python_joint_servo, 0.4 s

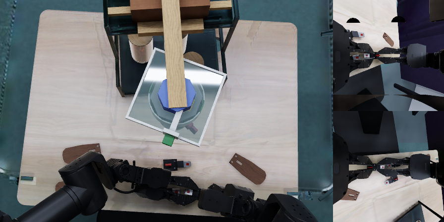R joints 10 -43 53 -130 15 59 33, 170 -67 26, 7 37 -92, 99 -17 0, 14. L joints -3 38 -51 -91 -4 -3 -45, 178 -18 19, -12 -79 -60, -99 15 0, 20. Camera 167 53 1206, 20 1 -98, 6 -100 0
right.servo_j([0.170, -0.747, 0.926, -2.276, 0.264, 1.026, 0.572])
right.gripper.move(0.014)
left.servo_j([-0.044, 0.668, -0.895, -1.591, -0.064, -0.059, -0.782])
left.gripper.move(0.020)

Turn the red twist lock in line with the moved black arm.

right.servo_j([0.162, -0.758, 0.932, -2.324, 0.274, 1.075, 0.586])
right.gripper.move(0.027)
left.gripper.move(0.005)
